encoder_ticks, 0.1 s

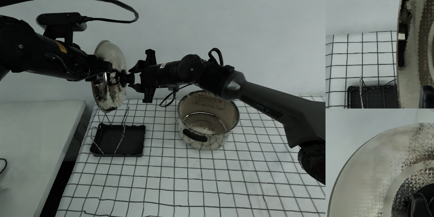R joints 42 117 -106 37 24 89, 429 139 285, 50 75 -43, -72 9 -69, 36. L joints -16 74 -83 7 57 -12, 357 212 362, 71 -9 -69, -12 -99 1, 20. Camera 9 37 595, 69 3 -73, 0 -100 -4
2522,3381,840,2464,2323,3057,36,1870,2889,1101,2126,2692,1914,20

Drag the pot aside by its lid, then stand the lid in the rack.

2522,3381,840,2464,2323,3057,0,1872,2889,1101,2123,2692,1917,0
